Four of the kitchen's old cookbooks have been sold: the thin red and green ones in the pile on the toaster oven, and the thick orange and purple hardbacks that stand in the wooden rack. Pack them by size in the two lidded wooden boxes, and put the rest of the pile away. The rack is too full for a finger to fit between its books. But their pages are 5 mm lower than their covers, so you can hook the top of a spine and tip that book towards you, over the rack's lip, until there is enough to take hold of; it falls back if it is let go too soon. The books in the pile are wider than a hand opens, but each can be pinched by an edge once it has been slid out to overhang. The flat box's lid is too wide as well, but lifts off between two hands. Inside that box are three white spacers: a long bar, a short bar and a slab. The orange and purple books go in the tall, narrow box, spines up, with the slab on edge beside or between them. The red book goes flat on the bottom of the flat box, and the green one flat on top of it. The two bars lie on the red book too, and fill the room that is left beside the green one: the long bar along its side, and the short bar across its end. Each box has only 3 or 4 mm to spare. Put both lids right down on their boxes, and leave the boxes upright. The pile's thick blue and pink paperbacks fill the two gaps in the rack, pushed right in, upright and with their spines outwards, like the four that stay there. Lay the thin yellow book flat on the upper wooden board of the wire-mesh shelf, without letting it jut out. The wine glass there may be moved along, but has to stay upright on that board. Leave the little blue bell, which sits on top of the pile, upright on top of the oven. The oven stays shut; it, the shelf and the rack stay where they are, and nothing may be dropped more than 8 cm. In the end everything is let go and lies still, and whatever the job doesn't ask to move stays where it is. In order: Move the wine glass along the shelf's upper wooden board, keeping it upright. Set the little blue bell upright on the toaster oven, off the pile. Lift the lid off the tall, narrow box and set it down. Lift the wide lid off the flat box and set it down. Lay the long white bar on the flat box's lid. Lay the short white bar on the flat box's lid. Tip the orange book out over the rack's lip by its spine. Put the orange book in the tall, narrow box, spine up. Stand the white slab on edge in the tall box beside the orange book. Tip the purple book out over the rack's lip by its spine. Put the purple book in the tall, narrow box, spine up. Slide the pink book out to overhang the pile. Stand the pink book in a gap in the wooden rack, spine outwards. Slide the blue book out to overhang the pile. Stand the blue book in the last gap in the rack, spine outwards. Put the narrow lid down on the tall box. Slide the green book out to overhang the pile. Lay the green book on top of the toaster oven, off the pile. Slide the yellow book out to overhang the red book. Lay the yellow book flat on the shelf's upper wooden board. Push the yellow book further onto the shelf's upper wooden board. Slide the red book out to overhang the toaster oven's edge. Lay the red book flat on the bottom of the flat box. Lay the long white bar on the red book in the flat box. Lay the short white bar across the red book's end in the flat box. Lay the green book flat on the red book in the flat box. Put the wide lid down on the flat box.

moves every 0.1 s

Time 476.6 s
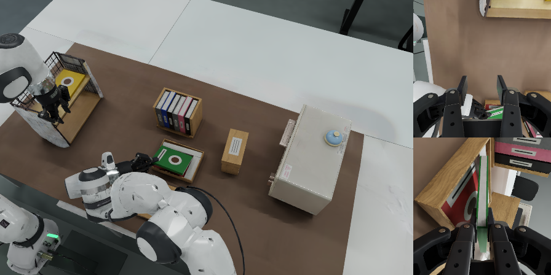C560 R442782385579536549520409535013e473695299 L365723401500600501531499595045e304666298

R501508495499498499490
R501508496499498498490
R501509496
R501508497
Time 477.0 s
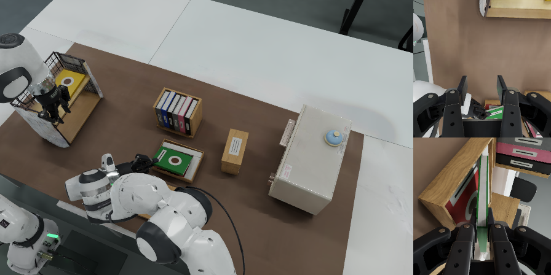C560 R442782385579535550519408536013e473695299 L365723401500600501531499595045e304666298

R502507497
R502506498
R502505498
R502505498
R502505498
R502505498
